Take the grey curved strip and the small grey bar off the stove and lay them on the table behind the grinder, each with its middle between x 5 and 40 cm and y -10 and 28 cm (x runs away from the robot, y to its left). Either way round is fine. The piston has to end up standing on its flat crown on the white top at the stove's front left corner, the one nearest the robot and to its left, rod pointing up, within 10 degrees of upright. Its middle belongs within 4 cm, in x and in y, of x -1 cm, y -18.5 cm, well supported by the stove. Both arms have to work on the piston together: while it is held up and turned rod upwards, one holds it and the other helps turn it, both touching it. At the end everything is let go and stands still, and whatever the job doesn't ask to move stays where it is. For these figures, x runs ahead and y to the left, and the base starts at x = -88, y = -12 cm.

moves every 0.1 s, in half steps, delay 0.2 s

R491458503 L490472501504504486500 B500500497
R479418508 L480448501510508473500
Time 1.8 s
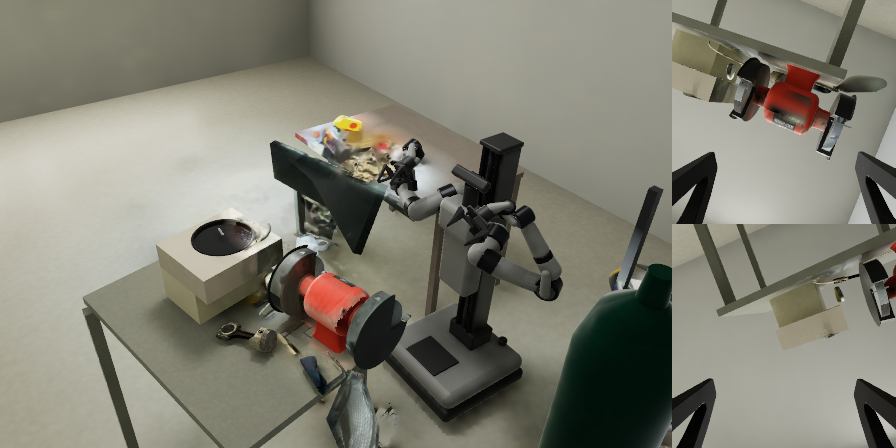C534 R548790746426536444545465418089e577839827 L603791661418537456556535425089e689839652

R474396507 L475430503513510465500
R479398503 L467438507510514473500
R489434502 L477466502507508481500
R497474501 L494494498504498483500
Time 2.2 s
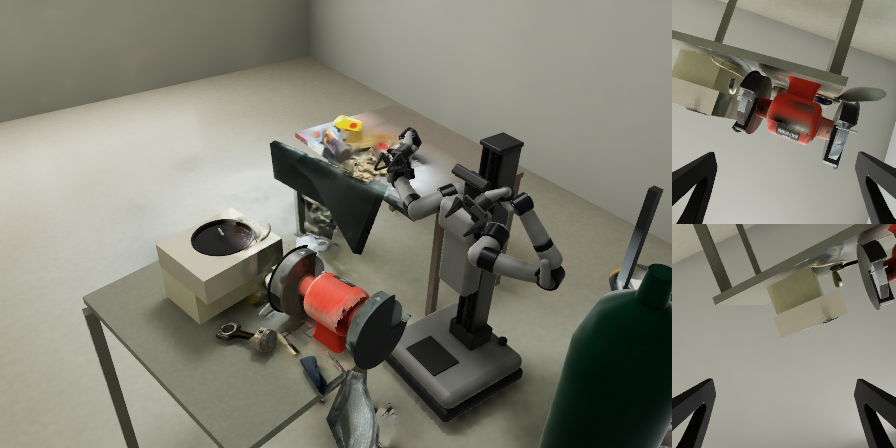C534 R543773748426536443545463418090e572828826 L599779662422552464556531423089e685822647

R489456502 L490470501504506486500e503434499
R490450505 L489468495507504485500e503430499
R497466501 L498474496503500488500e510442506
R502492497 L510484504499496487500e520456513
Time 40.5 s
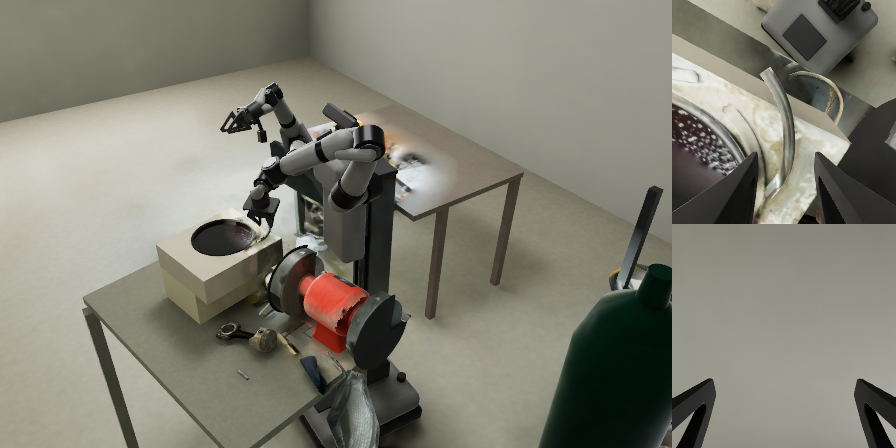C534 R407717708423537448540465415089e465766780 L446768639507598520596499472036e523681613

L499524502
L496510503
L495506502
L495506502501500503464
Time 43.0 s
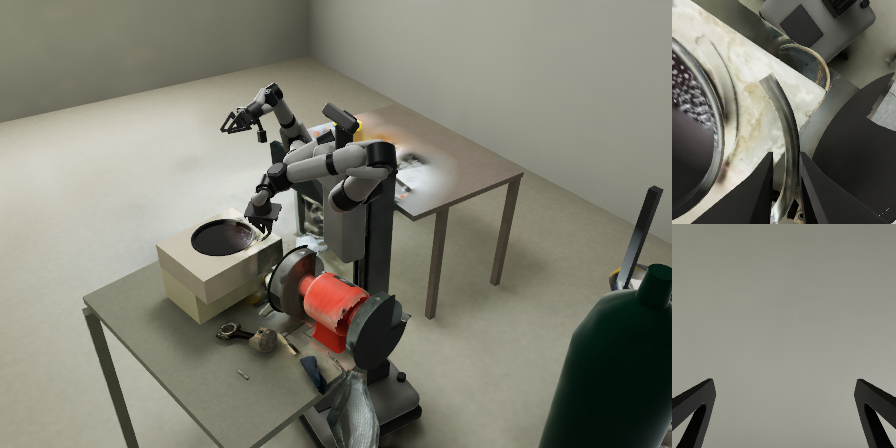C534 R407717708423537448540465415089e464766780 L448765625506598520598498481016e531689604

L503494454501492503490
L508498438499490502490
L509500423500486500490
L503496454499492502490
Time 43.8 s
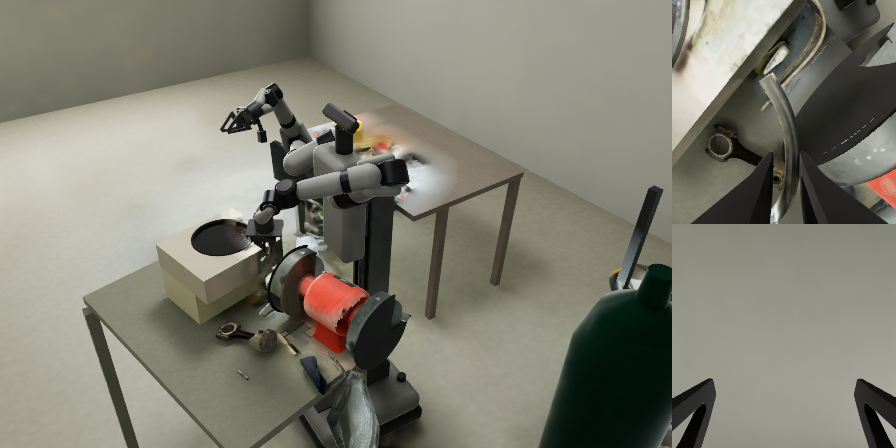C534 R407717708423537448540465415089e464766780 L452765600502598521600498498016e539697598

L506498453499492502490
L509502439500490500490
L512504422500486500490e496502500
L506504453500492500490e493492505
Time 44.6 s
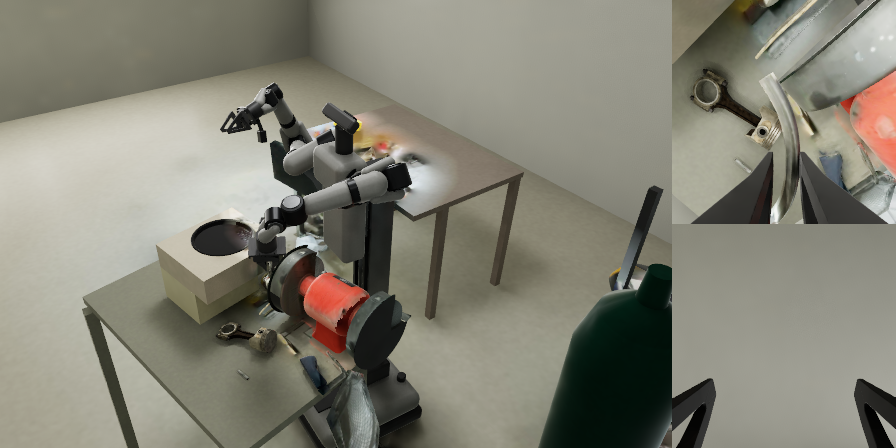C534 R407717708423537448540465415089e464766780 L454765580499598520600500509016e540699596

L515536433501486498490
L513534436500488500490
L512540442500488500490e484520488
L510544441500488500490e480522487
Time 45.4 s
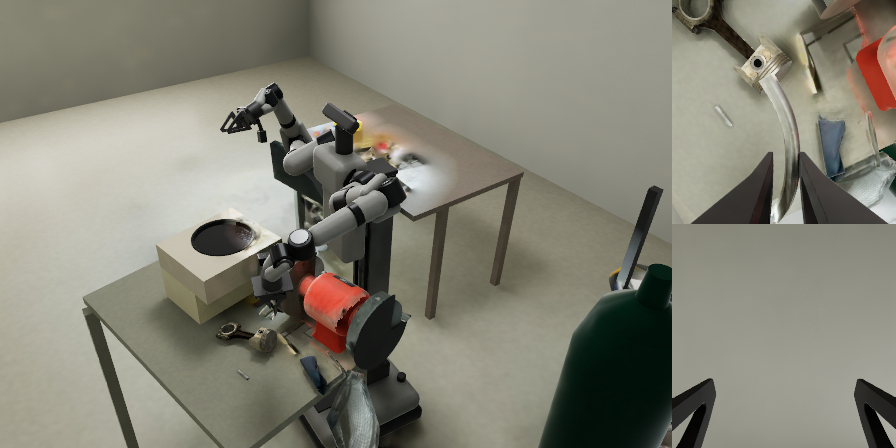C534 R407717708423537448540465415089e464766780 L458777554495598520596499528016e535708591

L508562454502490501490
L507564456502488501490
L507568456500488500490
L503546474500492500490
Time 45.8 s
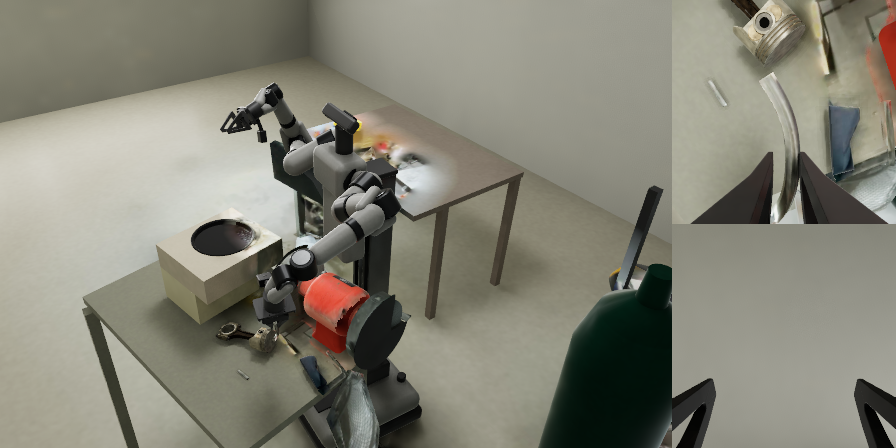C534 R407717708423537448540465415089e464766780 L459787544494598520594499535016e532715587

L503544474500494500490
L500548463499492502490
L505562455499488502490
L509552475501492498490
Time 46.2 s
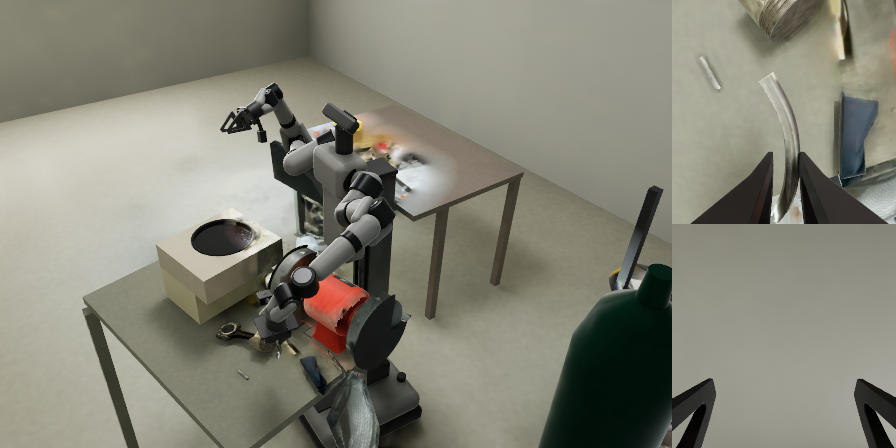C534 R407717708423537448540465415089e464766780 L460797536492598519591500542016e527722585

L505552480500494500490
L495554472499494502490
L500568468499492502490
L506578485
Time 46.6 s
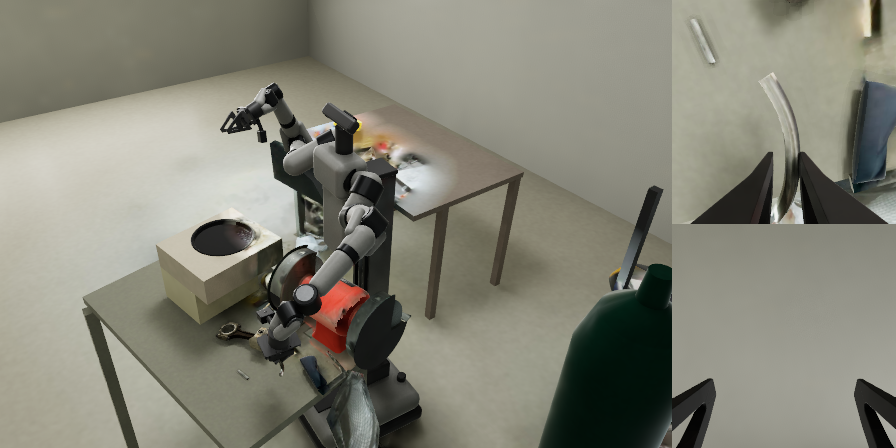C534 R407717708423537448540465415089e464766780 L461806531491598519588499547016e523729584

L501568498
L495550502
L493538501e470516504
L494528499e469510506
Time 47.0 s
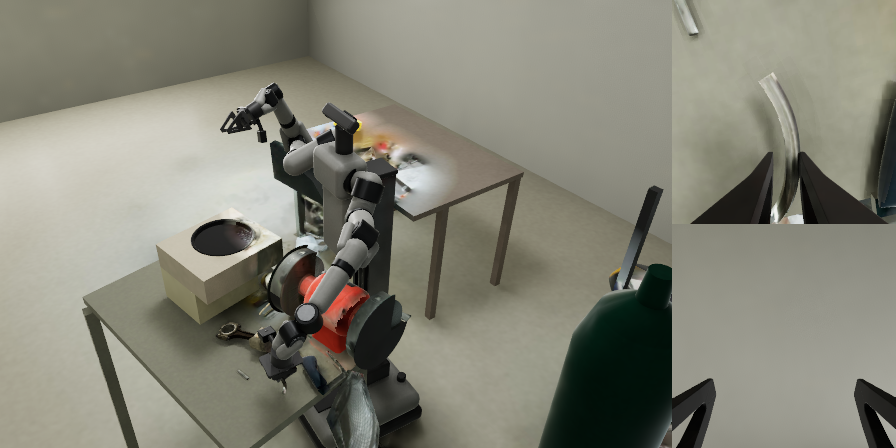C534 R407717708423537448540465415089e464766780 L463820528491598519587498550016e517739584

L499526497
L497514496
L501516498
L502516497
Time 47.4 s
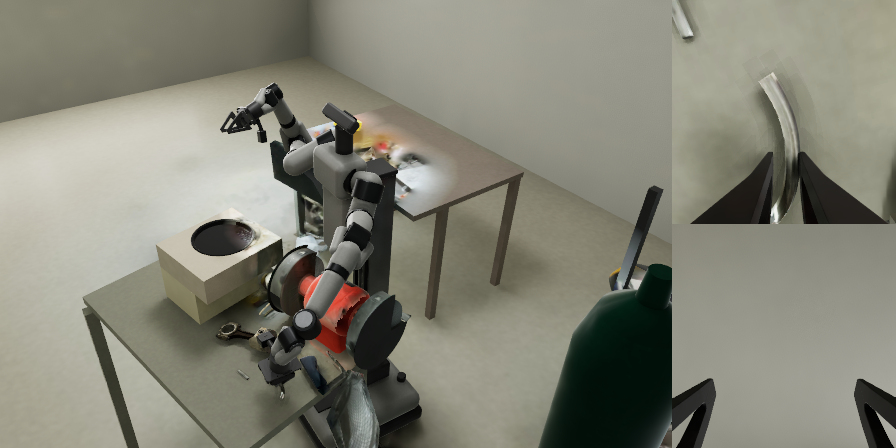C534 R407717708423537448540465415089e464766780 L461824528490598519587499549016e513741585

L499516497
L494512499
L494512499
L497514496
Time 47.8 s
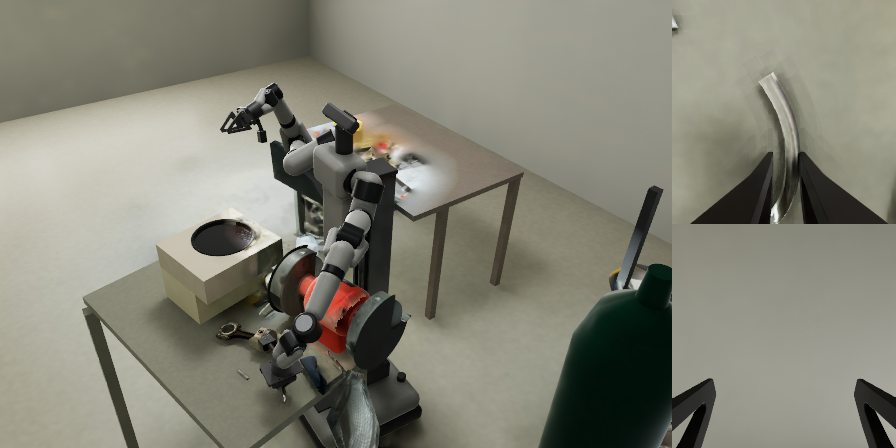C534 R407717708423537448540465415089e464766780 L462826528490598519587499550016e510741586

L500510496500500500520
L499506497500500500520
L504504497499500497519
L504502497
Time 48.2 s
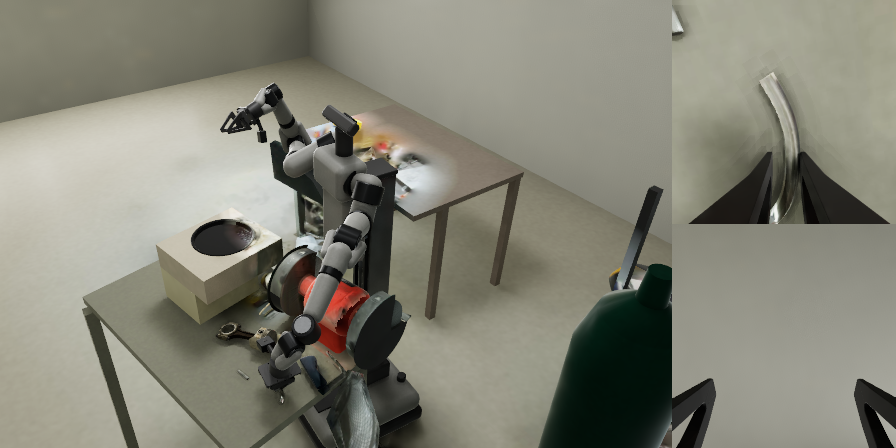C534 R407717708423537448540465415089e463766780 L461828528489598519587500550032e508743586

L504502497
L505502496
hold
hold
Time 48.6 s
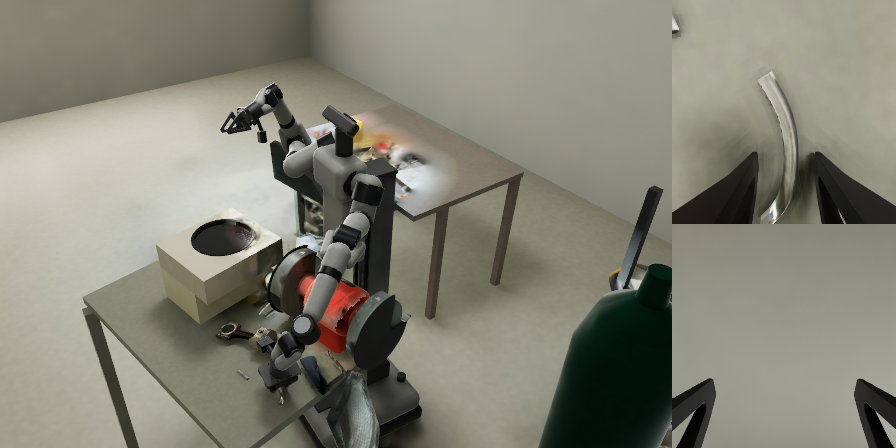C534 R407717708423537448540465415089e463766780 L461828528490598519587499550035e508743586

L501504503
L502504501
hold
hold
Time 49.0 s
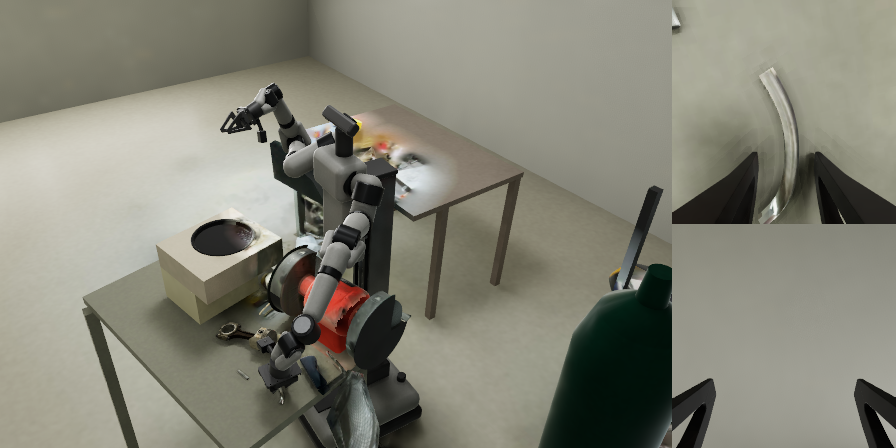C534 R407717708423537448540465415089e463766780 L461828527490598518587499550035e508743586

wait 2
L499470506502498501540
L498436512502494501540
L476426526499482502540
L461436537497472501521e514398512
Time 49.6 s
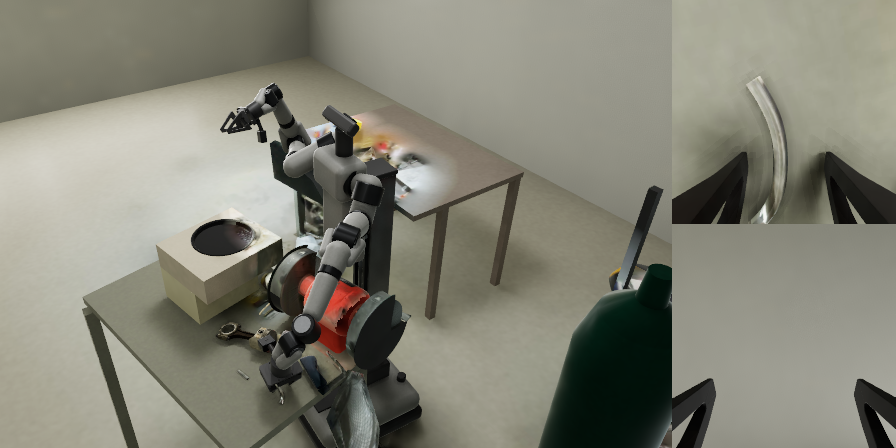C534 R407717708423537448540465415089e463766780 L463825531492597522586495550069e508737587

L468466537501482498510e518440508
L468470537500482500500
L473470544499472497500
L472472542501480498500
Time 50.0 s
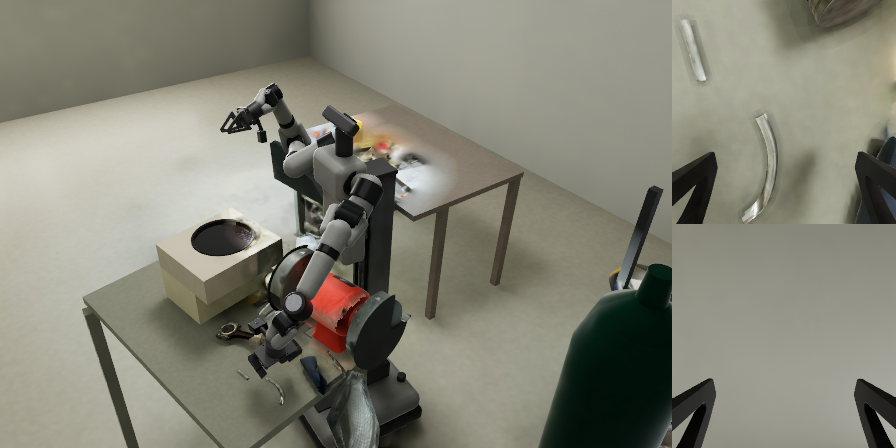C534 R407717708423537448540465415089e463766780 L458817537491597521578494562089e509723588

L467466534498480499500e513466510
L468470544500472496500e518468508
L466476548503482499500
L469472535500482500500
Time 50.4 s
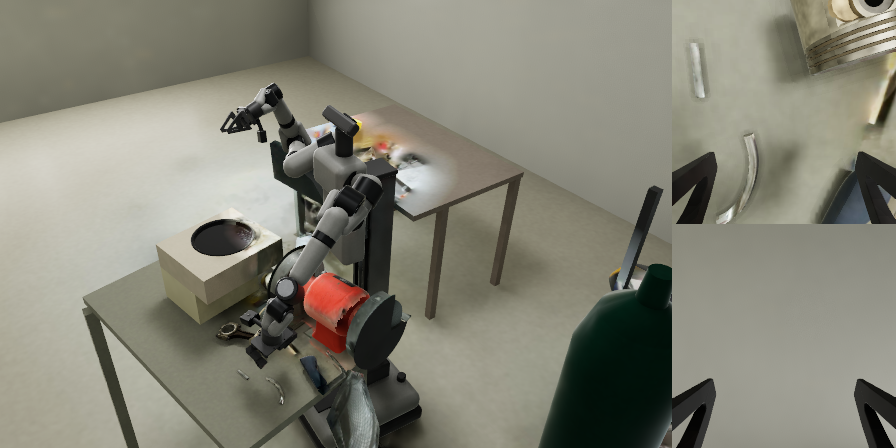C534 R407717708423537448540465415089e463766780 L454813548492597522563488577089e509714591

L470472536498478499500
L468474544499482497500e508484507
L478480519497490498500e515498497
L482486515499490502500
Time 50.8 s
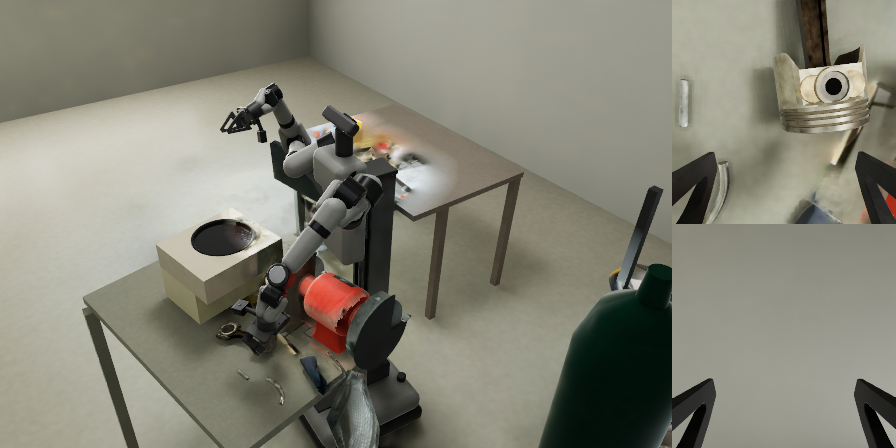C534 R407717708423537448540465415089e463766780 L450810556491597522553486584089e510710593

L488490516500488500500
L484486521500490500500
L481482514497494501500
L484486512497496501500e511504497
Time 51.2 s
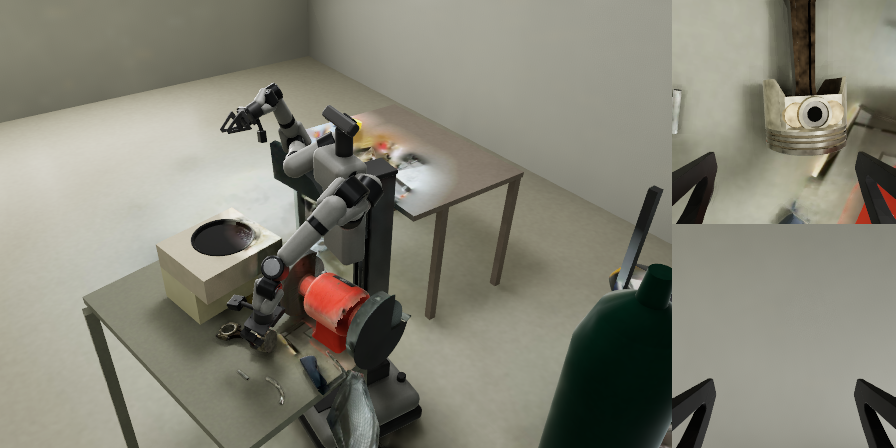C534 R407717708423537448540465415089e463766780 L448808560491597522545484588089e511709593

L487490511497494501500e513508493
L488492509
L493496508498494499500
L489492512
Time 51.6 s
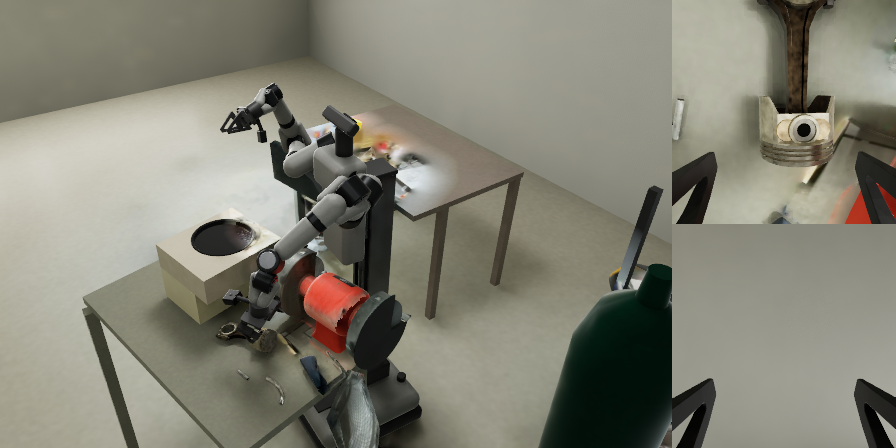C534 R407717708423537448540465415089e463766780 L446806562490597521541485590089e512708593

L489492508497496501500
L494496503e507506495
L494494499e507508495
L494496499
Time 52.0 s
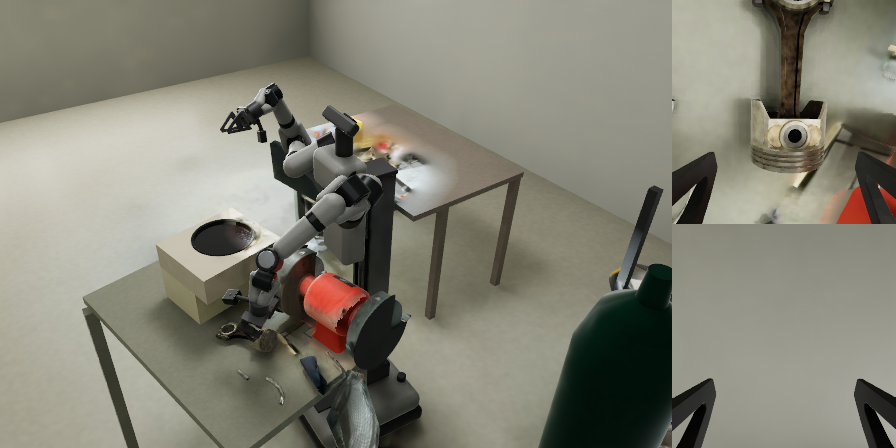C534 R407717708423537448540465415089e463766780 L445805564490597521538484591089e512708593

L497498496
L497498496
L497498496
hold
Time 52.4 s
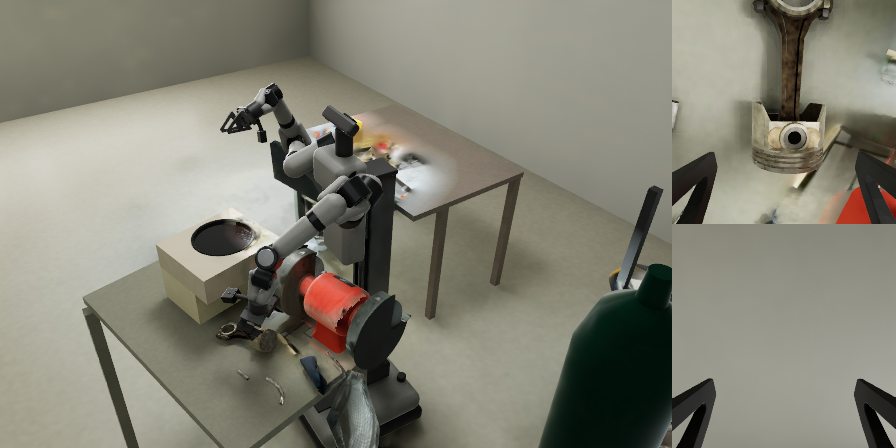C534 R407717708423537448540465415089e463766780 L445805564490597521538485591089e513709593

hold
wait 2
L500530509500504500500
L501558514503506499500
L504572521504506497500
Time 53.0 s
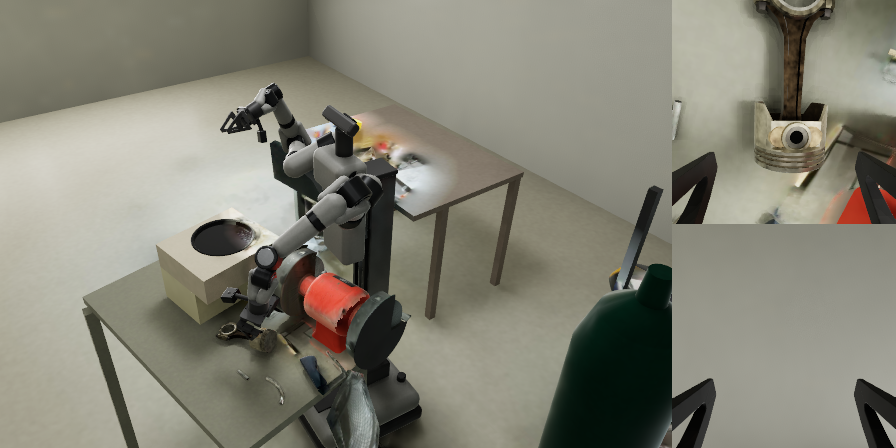C534 R407717708423537448540465415089e463766780 L444805564489598519539486591089e512710592

L505564516
L496546511e498534487
L495534509e501532489
L502526505
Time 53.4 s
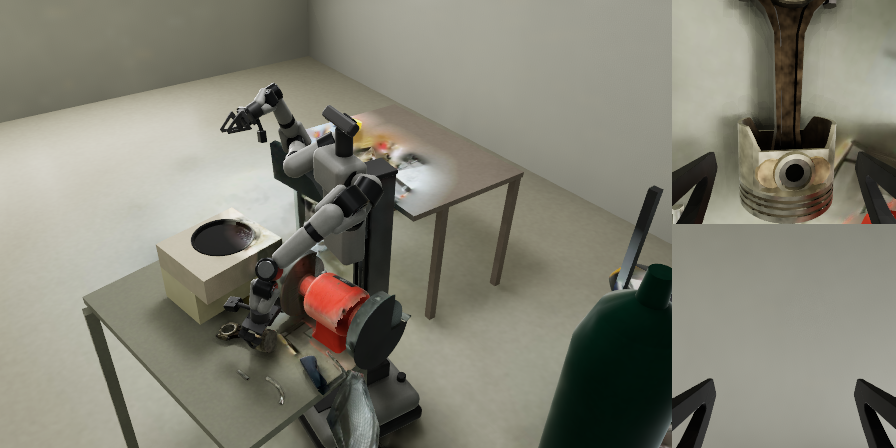C534 R407717708423537448540465415089e463766780 L444816567491597521542485589089e511715590

L505524503
L499520502
L498520503
L500518504
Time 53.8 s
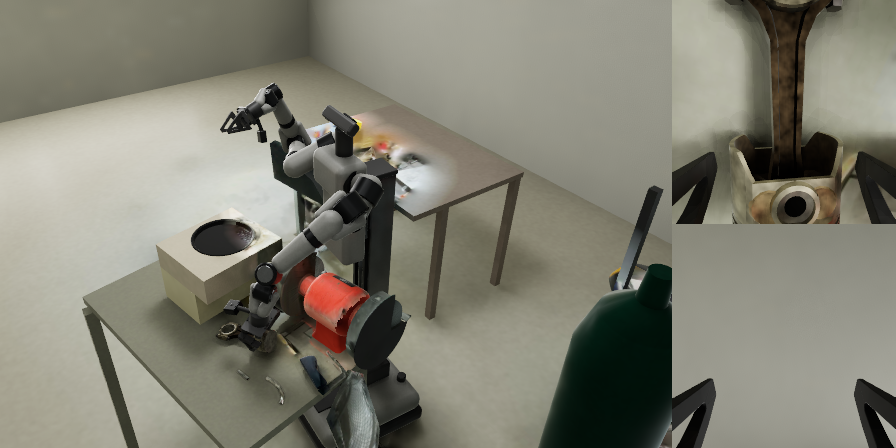C534 R407717708423537448540465415089e463766780 L444820568491597521542485590089e511718589

L497516505
L495516504
L497516505
L499514506
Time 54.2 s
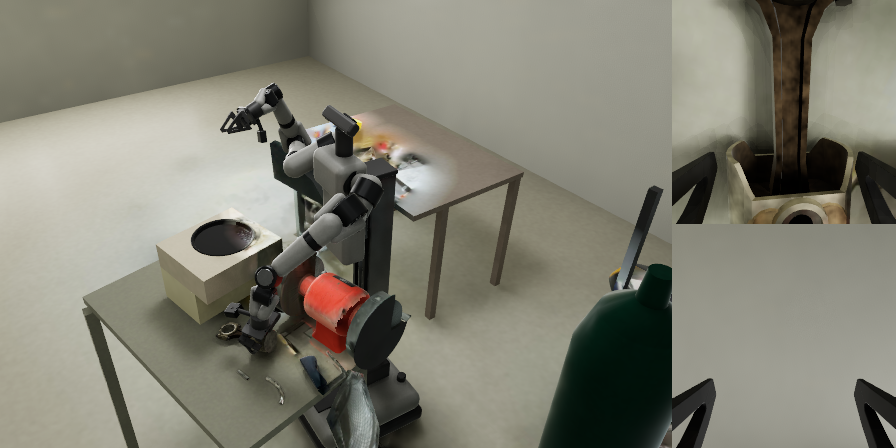C534 R407717708423537448540465415089e463766780 L444823568491597520542485590089e510720589

L497508505502500501460
L495504504502502501460e504510497
L496504503502500501460
L499504502502500501460
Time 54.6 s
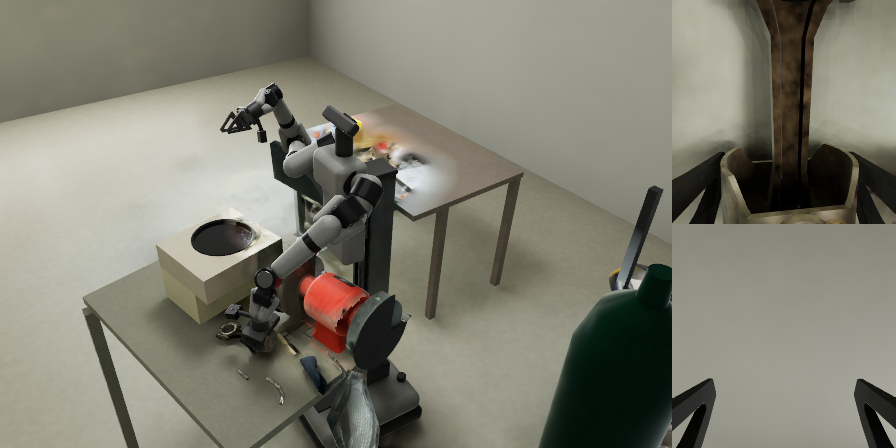C534 R407717708423537448540465415089e463766780 L444825569491597521542485590071e510721589

L502504501502500501460
L502504501500500500460
hold
hold
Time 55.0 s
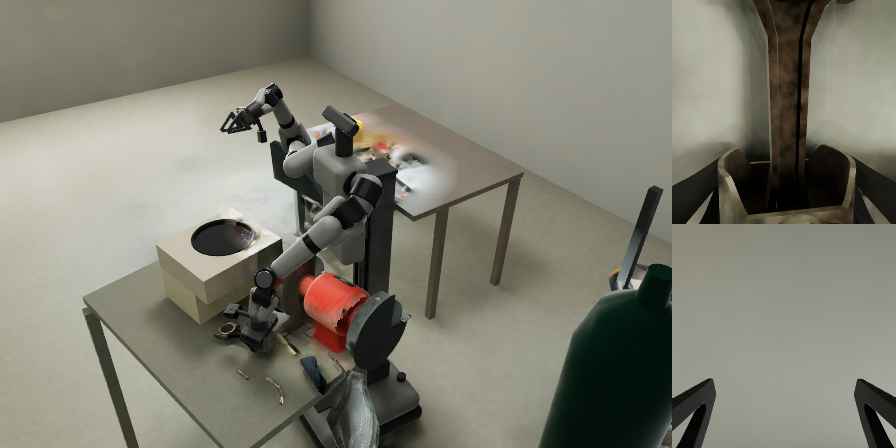C534 R407717708423537448540465415089e463766780 L443825569491597521542485589066e510722588

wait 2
L518480492
L538460482
L529462482
R502508485494494490467 L506436476500500504490
R503514470487488479467 L499416481502504505490
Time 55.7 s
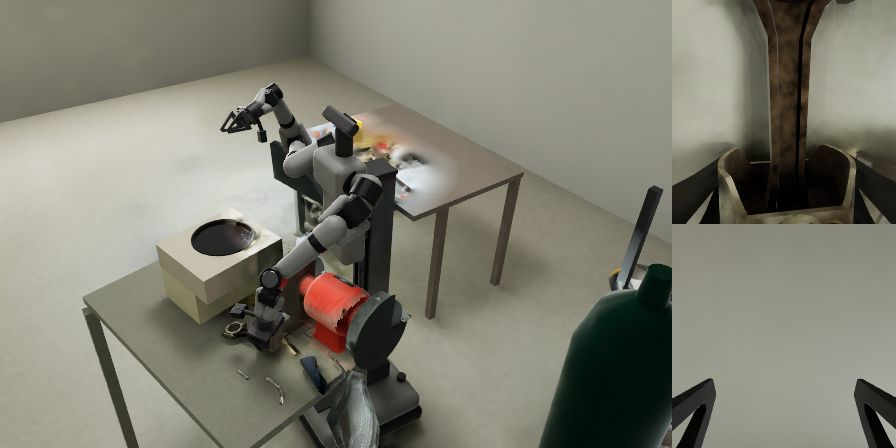C534 R407717708422537449540465415089e463766780 L450824569493597522542482589066e514720588

R503516470488488480481 L498424483499504506490
R503514474490490481500 L489422487499506506490
R505516471488488480500 L490418497503508504490
R504516468487486479500 L490408494504508505490
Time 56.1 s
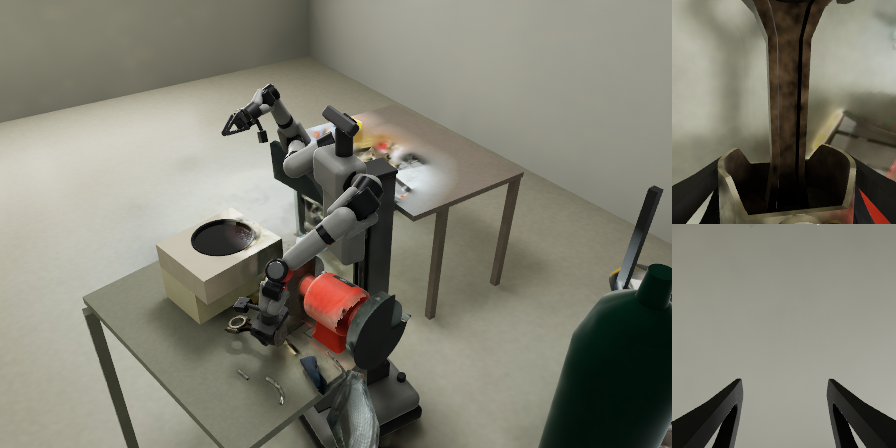C534 R408718703430541441540454420056e462765781 L453812566494597524543481588066e519714589

R503514479492492486500 L484430491499506506490
R503512479494492485500 L486430492500506504490
R504514472490490481500e505488507 L492424493503506502490
R504518468487488479500e507486508 L489404491503508504490e520472513
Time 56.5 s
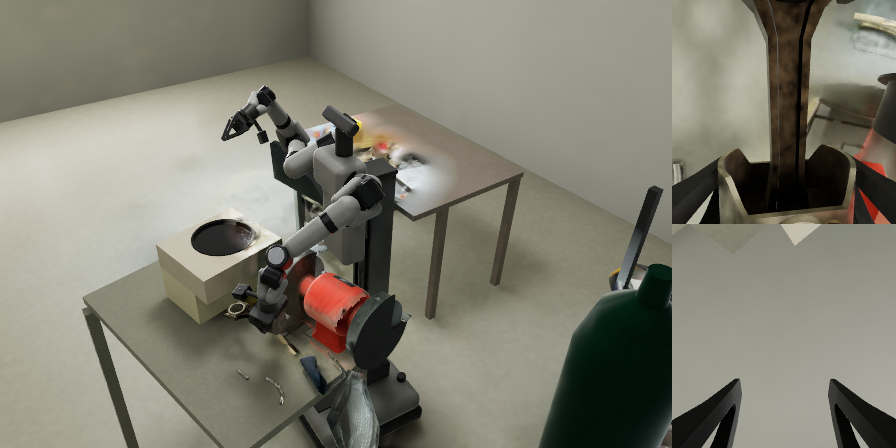C534 R408720699439544435539445426056e462764781 L453801566495596528546477586066e522708592

R502514480492492486500 L485424487499506506490e517482510
R503512479492490486500 L486428497501506507490
R504510472489488482500 L492422502503506504490
R504516468488488477500 L488406500503508504490
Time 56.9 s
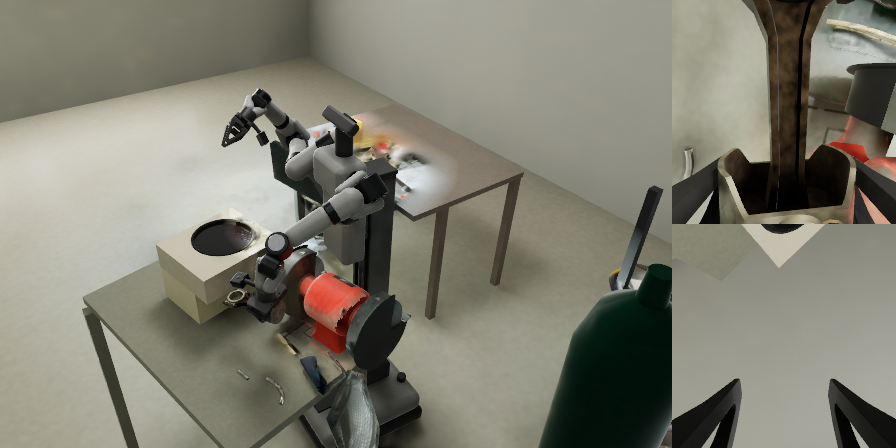C534 R409722694448546428538436433056e462762782 L453790566496595532550474583066e524704593

R505516466486488476500 L484402505502508505490
R505518466486486476500 L485406515501510503490
R503518470489488478500 L487418520501510503490
R504516468488488477500 L481422530502508505490
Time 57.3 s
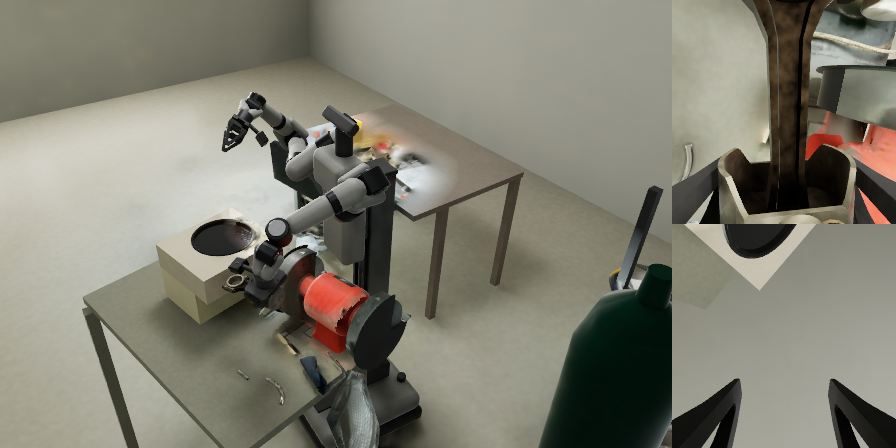C534 R410724689460546421533426441056e461761782 L452777568497593536553471580066e525701596

R506516464486486476500 L479422541504508505490
R506518469487488479500 L481430542503508504490
R505516471488490480500 L480438548501508503490
R506516469488488477500 L481446558503506502490
